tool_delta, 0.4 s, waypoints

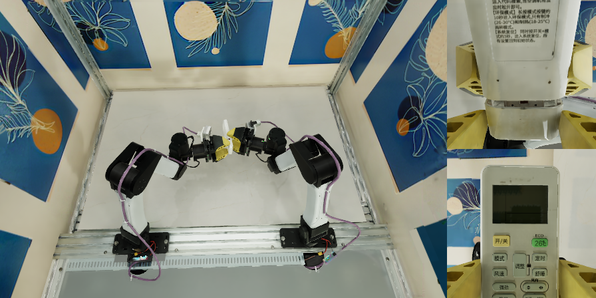R 17 807 533, -97 -1 26, -1 100 0, 54. L 8 807 492, 98 2 19, 2 -100 0, 53. Camera 956, -1 86 51, 100 1 0

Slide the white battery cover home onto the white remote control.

R498498501501499499460 L516506501501505500459
